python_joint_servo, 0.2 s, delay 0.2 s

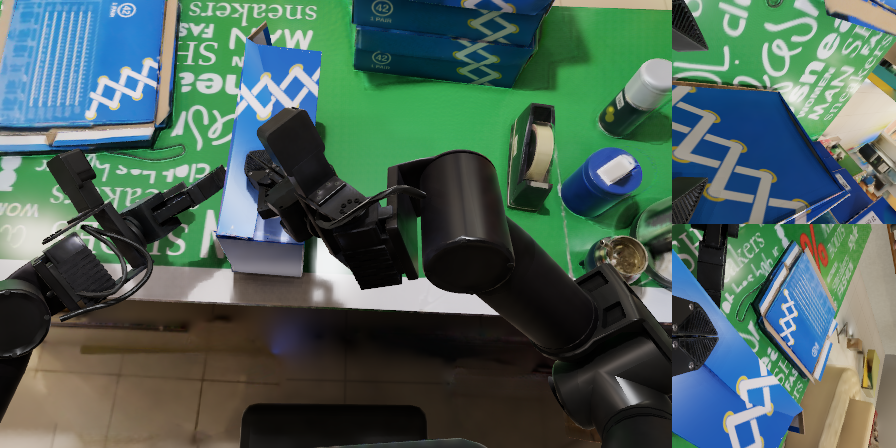R joints -40 -19 42 -123 -78 66 -47, 450 112 223, 61 56 -56, 67 -74 -1, 0. L joints 9 43 0 -117 92 33 17, 485 206 104, 74 -47 -48, -4 -75 66, 103. Camera 161 -2 797, 34 1 -94, 3 -100 0
right.servo_j([-0.690, -0.331, 0.736, -2.145, -1.358, 1.149, -0.814])
right.gripper.move(0.000)
left.servo_j([0.159, 0.744, 0.007, -2.034, 1.612, 0.570, 0.305])
left.gripper.move(0.103)

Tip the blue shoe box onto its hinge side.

right.servo_j([-0.707, -0.327, 0.772, -2.124, -1.359, 1.132, -0.822])
left.servo_j([0.162, 0.751, 0.013, -2.023, 1.607, 0.570, 0.278])
